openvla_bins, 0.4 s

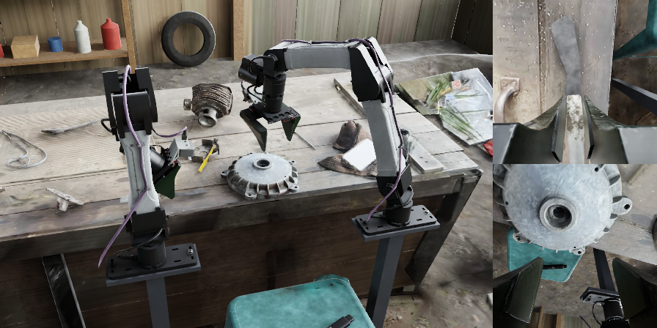R 81 -66 1358, -8 75 65, 82 -33 47, 87. L -206 75 1325, 61 54 58, 28 53 -80, 20. Camera 812, 1 -84 -54

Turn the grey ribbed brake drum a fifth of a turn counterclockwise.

128 128 128 128 128 128 255 124 135 136 123 134 125 0
